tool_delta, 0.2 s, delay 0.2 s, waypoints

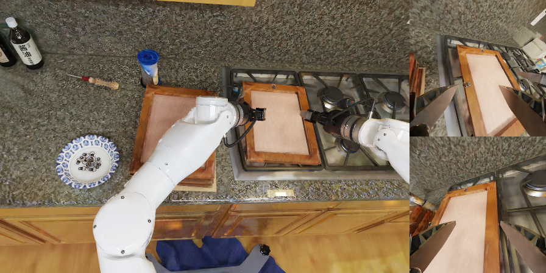R 460 762 562, -34 64 69, 92 37 11, 85. L 238 749 550, 54 63 56, 84 -42 -34, 84. Camera 878, 9 86 51, 99 -11 0

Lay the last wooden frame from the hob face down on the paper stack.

R501503500500500500499 L497504521498499499501
